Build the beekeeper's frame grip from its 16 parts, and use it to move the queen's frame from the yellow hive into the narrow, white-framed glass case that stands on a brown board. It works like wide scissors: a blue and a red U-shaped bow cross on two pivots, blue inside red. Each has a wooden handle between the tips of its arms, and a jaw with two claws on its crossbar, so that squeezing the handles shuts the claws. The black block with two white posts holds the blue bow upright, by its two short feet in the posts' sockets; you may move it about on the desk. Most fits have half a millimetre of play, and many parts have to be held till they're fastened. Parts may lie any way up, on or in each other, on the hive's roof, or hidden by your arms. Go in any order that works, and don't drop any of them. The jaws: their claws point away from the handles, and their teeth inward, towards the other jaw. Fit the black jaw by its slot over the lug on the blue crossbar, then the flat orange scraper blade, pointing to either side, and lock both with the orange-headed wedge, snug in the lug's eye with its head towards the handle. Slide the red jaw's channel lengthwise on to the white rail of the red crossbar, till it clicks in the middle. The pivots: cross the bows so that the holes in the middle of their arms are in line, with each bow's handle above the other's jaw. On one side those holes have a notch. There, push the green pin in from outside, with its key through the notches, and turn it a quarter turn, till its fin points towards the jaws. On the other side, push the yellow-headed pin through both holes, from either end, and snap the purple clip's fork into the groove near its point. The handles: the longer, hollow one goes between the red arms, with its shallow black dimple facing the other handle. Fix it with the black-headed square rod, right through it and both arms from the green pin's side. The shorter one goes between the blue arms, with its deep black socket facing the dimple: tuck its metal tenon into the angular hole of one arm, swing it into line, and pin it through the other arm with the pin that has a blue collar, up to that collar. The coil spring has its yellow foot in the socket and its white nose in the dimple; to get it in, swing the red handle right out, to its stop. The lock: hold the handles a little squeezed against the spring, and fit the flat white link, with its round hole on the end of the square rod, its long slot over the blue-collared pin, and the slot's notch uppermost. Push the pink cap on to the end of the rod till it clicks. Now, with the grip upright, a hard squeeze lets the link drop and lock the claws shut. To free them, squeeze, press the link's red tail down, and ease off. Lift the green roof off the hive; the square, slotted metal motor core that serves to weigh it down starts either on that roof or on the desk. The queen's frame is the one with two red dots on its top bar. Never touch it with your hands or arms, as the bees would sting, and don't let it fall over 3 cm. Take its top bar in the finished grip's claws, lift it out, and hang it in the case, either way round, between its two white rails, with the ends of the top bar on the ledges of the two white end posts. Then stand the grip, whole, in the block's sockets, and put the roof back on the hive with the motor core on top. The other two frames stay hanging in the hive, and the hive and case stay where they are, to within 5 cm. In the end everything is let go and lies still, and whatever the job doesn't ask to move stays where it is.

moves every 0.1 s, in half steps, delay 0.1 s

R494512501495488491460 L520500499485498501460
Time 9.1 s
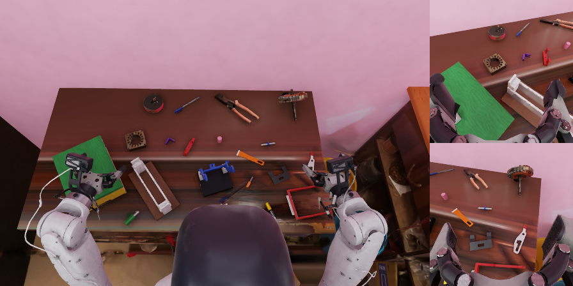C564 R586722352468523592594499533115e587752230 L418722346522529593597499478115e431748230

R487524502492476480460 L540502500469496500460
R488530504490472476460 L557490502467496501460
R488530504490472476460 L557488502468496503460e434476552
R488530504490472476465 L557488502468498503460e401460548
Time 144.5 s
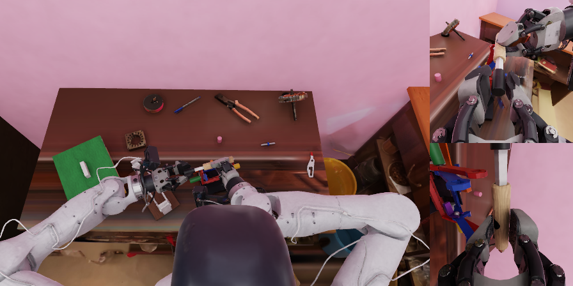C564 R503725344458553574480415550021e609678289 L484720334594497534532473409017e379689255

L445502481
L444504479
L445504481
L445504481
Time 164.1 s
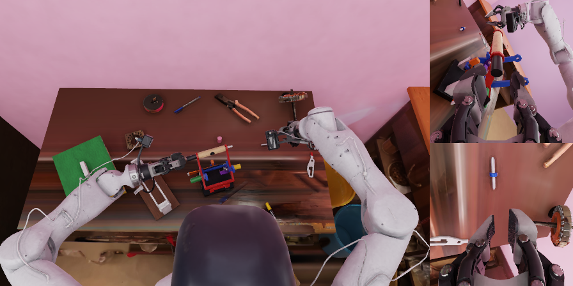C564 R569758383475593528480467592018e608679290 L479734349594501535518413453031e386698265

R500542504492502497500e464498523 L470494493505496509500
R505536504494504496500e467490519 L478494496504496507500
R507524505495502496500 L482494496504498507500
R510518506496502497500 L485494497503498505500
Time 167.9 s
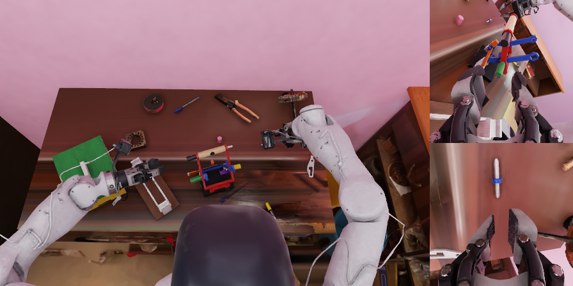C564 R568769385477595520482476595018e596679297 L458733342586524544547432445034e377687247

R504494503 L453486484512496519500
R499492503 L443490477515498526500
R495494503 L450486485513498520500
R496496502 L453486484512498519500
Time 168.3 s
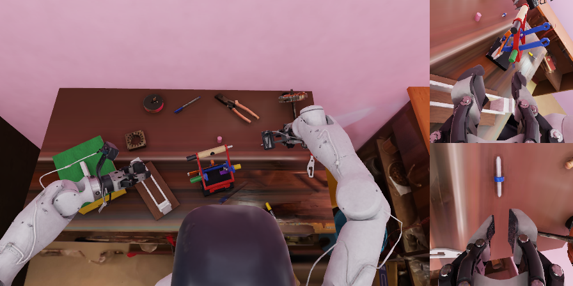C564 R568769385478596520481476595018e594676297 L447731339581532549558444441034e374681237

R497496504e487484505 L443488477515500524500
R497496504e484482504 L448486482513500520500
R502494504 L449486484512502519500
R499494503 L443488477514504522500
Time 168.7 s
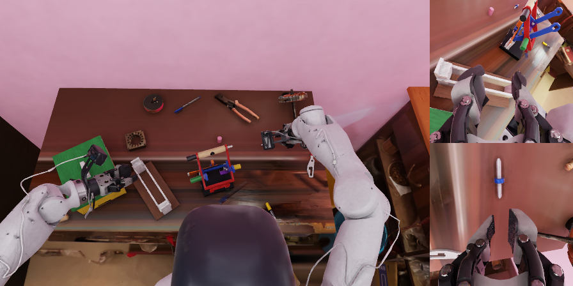C564 R568769385478596520481476595018e593675298 L437730334576540551565459436034e374676230

R496494502 L443488482513502520500
R497496504 L445488481513504520500
R499496503e486488503 L439490477512506523500
R499496503e484486504 L441490481511504521500
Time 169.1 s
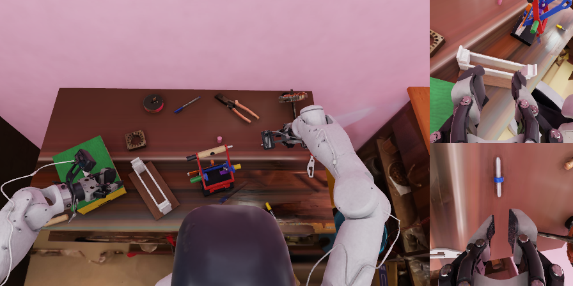C564 R568769385477595520482476595018e592674298 L425729329571548552568476430034e374672223

R501496502 L439498482510506520500
R497496504 L435508479511508521500e505478484
R495496503 L431514479511506521500e504478487
R495496503 L434526476506508520500
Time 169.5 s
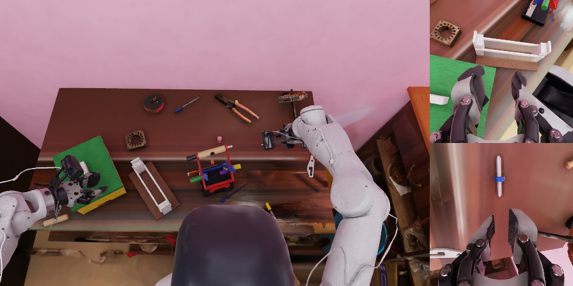C564 R568769385478596520481476595018e591673298 L413730325565554553566493425034e375669218

R496496502 L434532477503510519500
R496496502e486488503 L434534477503508519500
R497496504e482486505 L461518489503504510500
R499494503 L460520487502506508500
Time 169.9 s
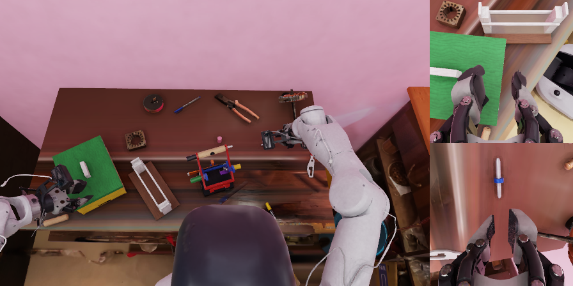C564 R568769384478595520481476595018e590672298 L400737320562561550561503421034e375668218

R499494503 L449530484502510513500
R497494504 L438536480499510516500
R497496504 L462520488500506509500
R497496504 L462522488497506508500
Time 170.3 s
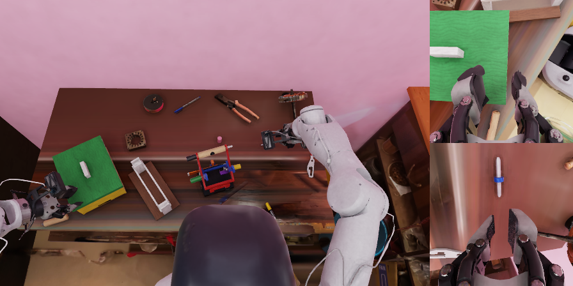C564 R568769385478595520481476595018e589671299 L392742317559566547556508418034e375668219

R496498502 L450532481497510511500
Re486490503 L438542476494510514500
Re484490504 L460528484496504509500
R501496502 L461526486495506507500
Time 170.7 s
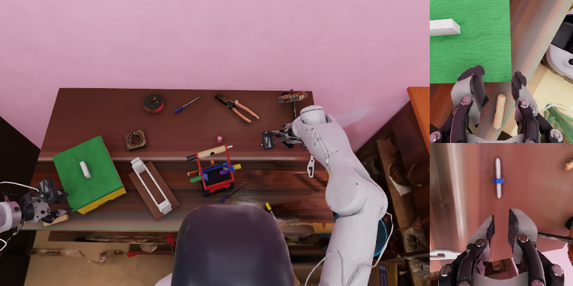C564 R568769385478596520481476595018e588671299 L381748313556572541549511413034e374668224

R499494503 L450532481494510510500
R496496502 L438540476492508511500
R496496502 L461526486494504505500
R496496502 L461526486492504506500
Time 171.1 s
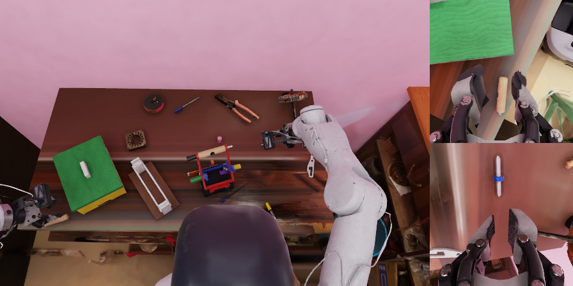C564 R569769385478596520481476595018e587670299 L373753310554577535544511411034e374669228

R496496502e487492502 L450534481488508508500
R496496502e486492503 L442540476488508508500
L459530481491504505500
L465526484490502503500
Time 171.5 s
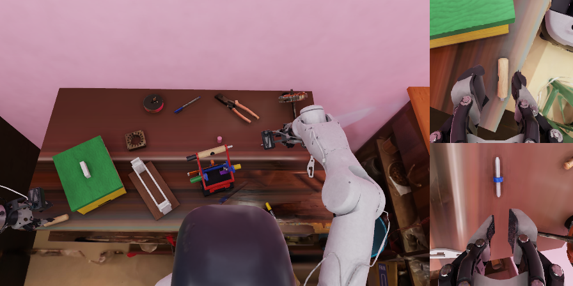C564 R569769385478595520481476595018e585669299 L364759306551581528538508408034e374671233

R496498500 L468524485490504503500
R496498500 L467526483490504503500e513468579
L470528482488506504500e516474579
L475530477488504506500
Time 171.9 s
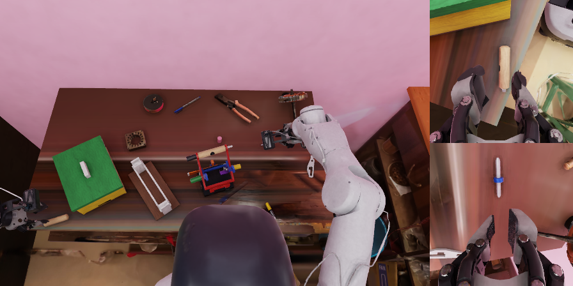C564 R568769385478595520481476595018e585669299 L359762305550583523535505406034e375670241

Re486496503 L480518483493500504500
Re484496504 L486508494496502502500e508500529
L485508497e510500533
L481512489495502503500
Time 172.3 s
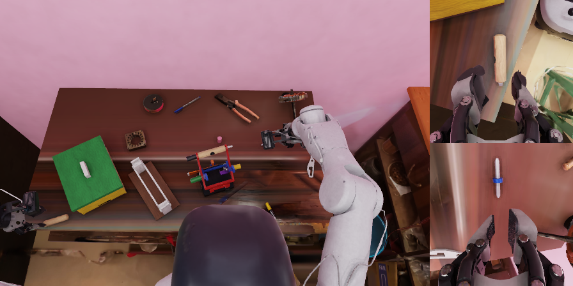C564 R568769385478595520481476595018e583668299 L356764304550584521533503406034e377669248

L482512487493500504500
L491504496
hold
hold
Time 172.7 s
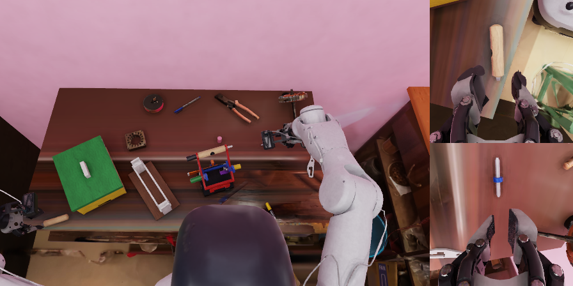C564 R568769385478595520481475595018e583669300 L354766302548586518533501406034e378670252

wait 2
R493522504 L513518507
R489540505 L527530513500498500500
R487548502 L535534511
R490540503 L530526510502498499500
